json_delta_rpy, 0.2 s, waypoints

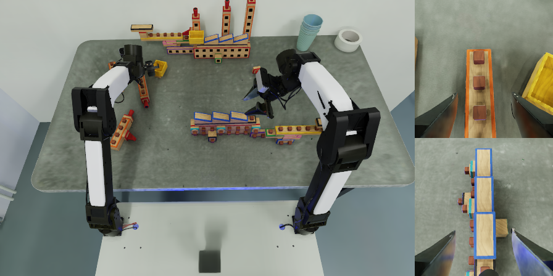R 355 -134 162, -2 70 -71, 100 1 -2, 53. L 624 286 51, 68 16 -72, 24 -97 1, 53. Camera -125 -9 823, 48 1 -88, -1 -100 -1

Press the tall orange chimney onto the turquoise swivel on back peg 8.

{"right": {"position": {"x": -0.2, "y": 0.0, "z": 0.0}, "rotation": {"roll": -0.3, "pitch": -0.2, "yaw": -0.1}, "grip": 0.61}, "left": {"position": {"x": 3.9, "y": 3.5, "z": 0.3}, "rotation": {"roll": 0.7, "pitch": -0.6, "yaw": 0.5}}}
